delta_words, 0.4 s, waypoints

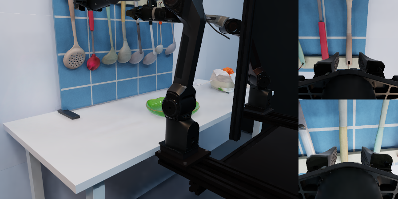R -80 -81 1205, -80 -5 60, -60 -3 -80, 46. L -256 -92 1001, -69 15 71, -72 0 -69, 46. Camera 358, 0 27 96, 100 -1 0

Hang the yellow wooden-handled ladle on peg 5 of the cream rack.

R right 0 close 1 L right 1 down 2 near 2 tipaway 0 open 1
